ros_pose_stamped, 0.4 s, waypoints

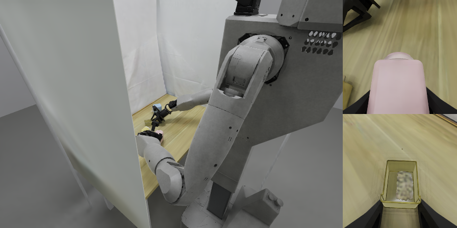R 650 -23 19, 49 68 -55, 81 -58 0, 43. L 471 113 58, 18 -80 -58, -98 -21 -1, 54. Base. Head 0 64. Camera -123 733 826, 50 -65 -57, -79 -61 0
right_pose: {position: {x: 0.6495, y: -0.0229, z: 0.0186}, orientation: {x: -0.783, y: -0.401, z: -0.424, w: 0.217}}
right_gripper: {position: 0.0428}
left_pose: {position: {x: 0.4707, y: 0.1130, z: 0.0579}, orientation: {x: 0.690, y: -0.558, z: 0.360, w: 0.287}}
left_gripper: {position: 0.0538}
base: {forward: 0.0000, left: 0.0000, turn_left: 0.000}
head: {pan: 0.000, tilt: 1.124}

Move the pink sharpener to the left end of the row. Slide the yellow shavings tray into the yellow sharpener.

right_pose: {position: {x: 0.6473, y: -0.0142, z: 0.0289}, orientation: {x: -0.780, y: -0.405, z: -0.423, w: 0.221}}
right_gripper: {position: 0.0333}
left_pose: {position: {x: 0.4726, y: 0.1170, z: 0.0764}, orientation: {x: 0.692, y: -0.555, z: 0.361, w: 0.288}}
left_gripper: {position: 0.0430}
